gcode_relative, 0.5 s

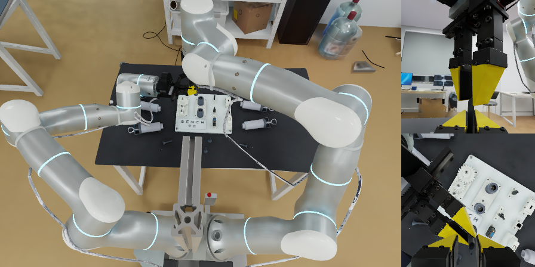R 568 49 282, 0 1 -100, 50 -86 -1, 19. L 572 55 247, -17 -97 15, -99 17 1, 6. Camera -95 20 1034, 49 0 -87, 4 -100 3

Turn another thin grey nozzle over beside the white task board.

T1 G91 G1 X0.2 Y-0.2 Z-5.9 A0.4 B0.0 C0.0 S0.0
T2 G91 G1 X0.0 Y0.0 Z0.0 A0.0 B0.0 C0.0 S0.0
